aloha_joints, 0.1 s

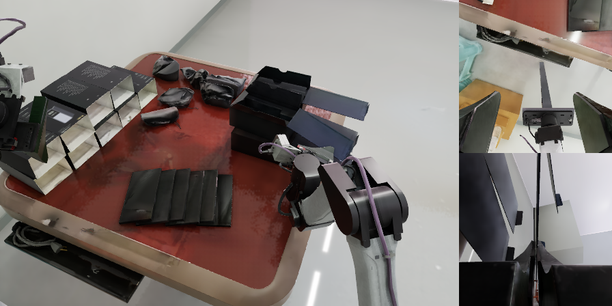R joints 17 130 59 72 35 -74, 534 -279 107, 95 -32 1, -10 -26 96, 2. L joints 11 85 110 -87 6 11, 275 354 311, 47 -1 -88, -1 -100 0, 87. Camera -153 -63 772, 70 5 -71, 7 -100 0
[0.199, 1.491, 1.922, -1.520, 0.096, 0.185, 0.99, 0.297, 2.270, 1.034, 1.259, 0.618, -1.300, 0.02]

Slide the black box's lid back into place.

[0.199, 1.491, 1.922, -1.520, 0.096, 0.185, 1.00, 0.249, 2.258, 1.018, 1.264, 0.529, -1.306, 0.00]
